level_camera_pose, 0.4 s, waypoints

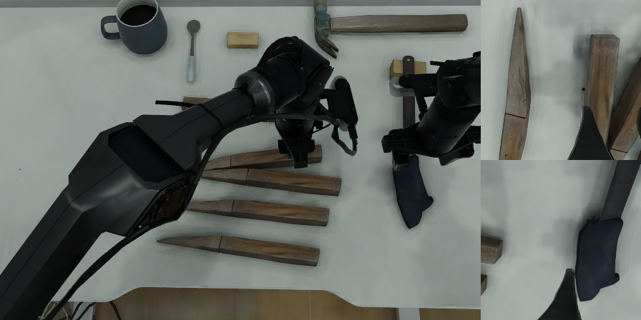R 258 755 338, 0 100 0, 100 0 9, 68. L 62 770 378, 1 100 1, 9 1 -100, 39. Camera 842, -3 91 41, 100 3 0
R564689334500600500600500509068 L515693344501600501509501400039

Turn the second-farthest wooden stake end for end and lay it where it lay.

R564689334500600500600500509069 L515706344501600501509501400038
